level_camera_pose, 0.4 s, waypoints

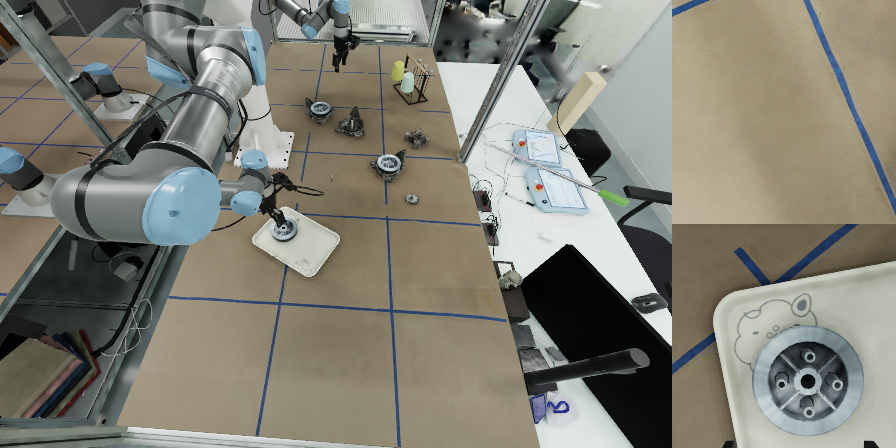R -238 898 637, 0 100 0, 72 0 -69, 88. L 31 835 1642, 0 100 0, -45 0 -89, 87. Camera 1004, 1 82 57, 100 -1 0
R440725409500600500572500431088 L508709660500600500455500411087

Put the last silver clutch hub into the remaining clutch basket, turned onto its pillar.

R441725409500600500572500431088 L508708663500600500455500411088
